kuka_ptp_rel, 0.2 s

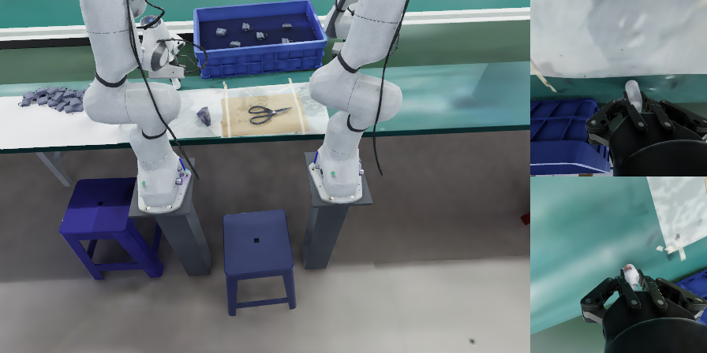R joints -28 19 12 -135 -7 153 14, 493 -435 41, 0 1 -100, 43 90 1, 33. L joints -1 16 6 -150 22 187 -19, 506 313 45, 34 1 -94, 0 100 1, 32. Camera -710 -24 934, 59 -2 -80, -6 -100 -1

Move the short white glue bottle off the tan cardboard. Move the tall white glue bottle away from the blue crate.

R: PTP_REL {A1 -0.10, A2 -0.06, A3 0.09, A4 0.01, A5 -0.20, A6 -0.04, A7 0.16}
R: GRIP(0.0)
L: GRIP(0.2)
